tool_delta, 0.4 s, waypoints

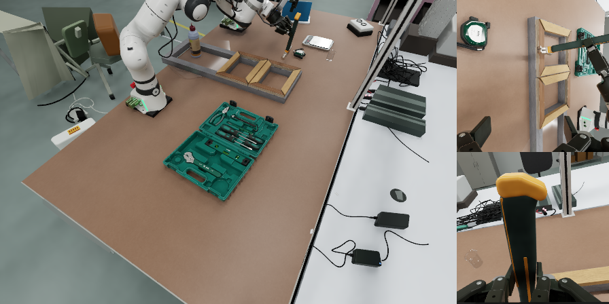R 360 625 1315, 78 49 -39, -52 15 -84, 30. L 400 607 1625, -39 60 -70, -29 -80 -52, 90. Camera 869, -1 80 60, 100 1 0

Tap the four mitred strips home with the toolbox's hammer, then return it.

R462461521502510501470 L500500500
